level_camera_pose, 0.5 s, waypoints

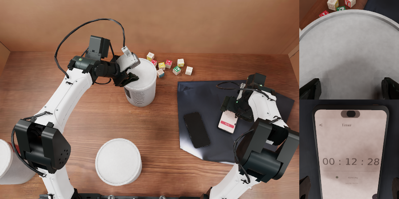R 371 806 295, 5 99 9, 90 -1 -44, 85. L -73 650 409, 65 70 31, 42 1 -91, 56. Camera 856, -1 91 41, 100 1 0
R593702324505599509590499456085 L482663352565570531542501409056

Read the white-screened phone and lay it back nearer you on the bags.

R591704322505599510590500457095 L481666352563572529542500409055
